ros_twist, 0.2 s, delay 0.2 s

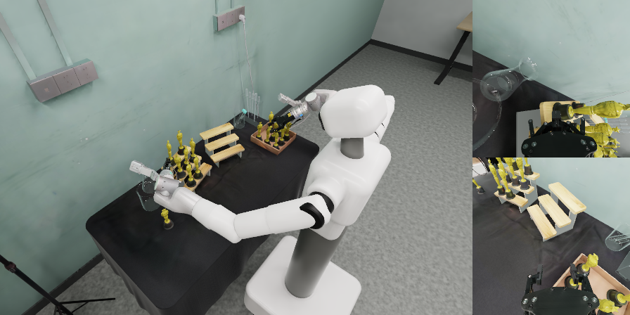R 482 -321 180, 59 56 -58, 69 -72 1, 52. L 717 235 168, 74 -50 -45, 5 -63 77, 0. Camera -118 752 1115, 45 -57 -69, -78 -62 0

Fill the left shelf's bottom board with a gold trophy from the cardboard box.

right_twist: {linear: {x: -0.078, y: -0.261, z: 0.011}, angular: {x: 0.11, y: -0.07, z: -0.18}}
right_gripper: {position: 0.052}
left_twist: {linear: {x: 0.000, y: 0.000, z: 0.000}, angular: {x: 0.00, y: 0.00, z: 0.00}}
left_gripper: {position: 0.000}
